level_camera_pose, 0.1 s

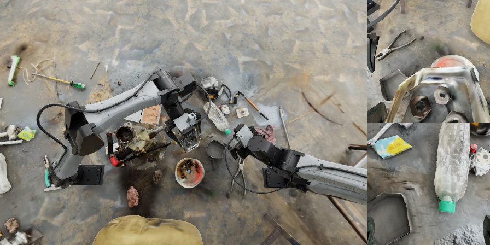R 227 710 102, -44 75 49, 73 -2 68, 98. L 24 594 91, 44 57 -69, -83 -5 -56, 85. Camera 850, 1 97 24, 100 -1 0
R557678276456575549573498568098 L506649273544557431417495444085

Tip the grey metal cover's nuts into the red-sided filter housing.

L509658257525567430407495463069
